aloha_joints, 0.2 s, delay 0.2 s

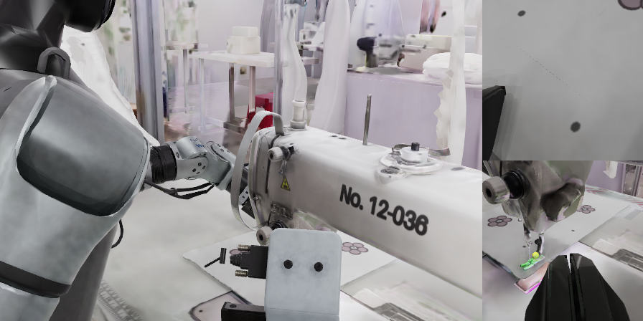R joints 21 -8 -28 -35 24 6 69, 185 -148 107, 72 70 -6, 70 -72 -1, 0. L joints -52 32 -9 33 -7 27 -51, 409 123 12, 56 -61 -56, -74 -68 1, 82. Camera -81 -429 345, 54 79 -29, 83 -56 0
[-0.914, 0.562, -0.158, 0.579, -0.123, 0.465, -0.884, 1.00, 0.365, -0.146, -0.489, -0.614, 0.419, 0.098, 1.202, 0.00]

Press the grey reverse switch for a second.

[-0.987, 0.538, -0.172, 0.767, -0.098, 0.396, -0.880, 1.00, 0.365, -0.146, -0.489, -0.614, 0.419, 0.098, 1.202, 0.00]
